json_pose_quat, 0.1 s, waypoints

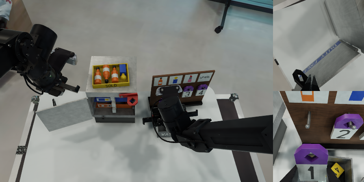R 361 -126 113, 76 6 -64, 9 -100 1, 33. L 369 200 220, 21 -9 -97, -40 -92 0, 0. Camera -28 -5 780, 57 -3 -82, -4 -100 1
{"right": {"position": [0.361, -0.126, 0.113], "rotation": [0.014, -0.905, -0.046, -0.423], "gripper": 0.033}, "left": {"position": [0.369, 0.200, 0.220], "rotation": [0.024, 0.972, -0.204, 0.114], "gripper": 0.000}}

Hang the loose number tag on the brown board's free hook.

{"right": {"position": [0.369, -0.120, 0.122], "rotation": [0.019, -0.894, -0.039, -0.446], "gripper": 0.000}, "left": {"position": [0.370, 0.200, 0.220], "rotation": [0.025, 0.971, -0.206, 0.119]}}
